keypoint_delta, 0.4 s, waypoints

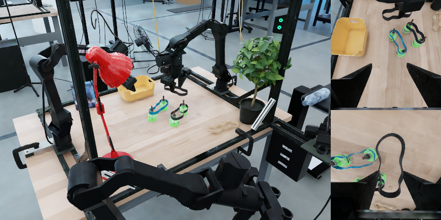R 52 675 1283, 0 100 0, 66 0 75, 55. L -180 606 1173, 42 86 30, 61 -2 -79, 79. Camera 784, 0 53 85, 100 1 0

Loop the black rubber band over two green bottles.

R494499475513501504488501497 L477490503501502490499501500
